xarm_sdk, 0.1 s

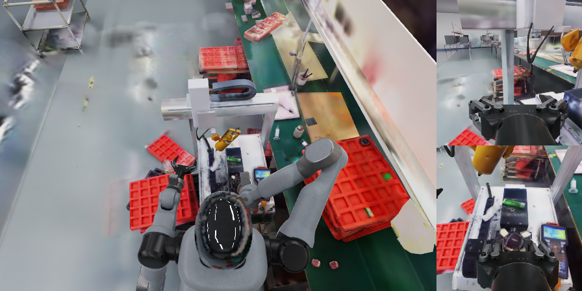R 412 -71 172, 61 11 -79, 18 -98 0, 44. L 541 215 180, 95 -16 -26, -16 -99 0, 102. Camera -153 1 1407, 53 3 -85, 4 -100 -1
right.set_servo_cartesian([411.6, -71.0, 172.5, -179.7, -38.1, 10.0])
right.set_gripper_position(364)
left.set_servo_cartesian([540.7, 215.1, 180.4, -179.5, -75.1, -9.7])
left.set_gripper_position(850)

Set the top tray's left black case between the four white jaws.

right.set_servo_cartesian([411.6, -70.9, 172.5, -179.7, -38.1, 10.0])
right.set_gripper_position(222)
